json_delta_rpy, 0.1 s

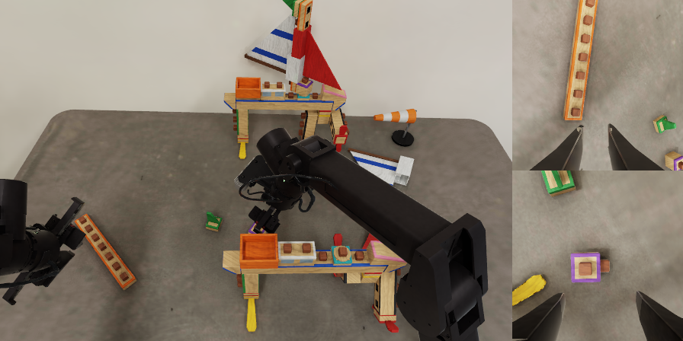R 410 -19 92, 17 23 -96, 85 -53 2, 55. L 274 321 181, 49 -2 -87, 74 -53 42, 19. Camera 6 11 716, 65 0 -76, 2 -100 1

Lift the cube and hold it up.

{"right": {"position": {"x": -0.6, "y": 1.6, "z": -2.8}, "rotation": {"roll": -0.2, "pitch": -0.1, "yaw": 0.4}, "grip": 0.64}}
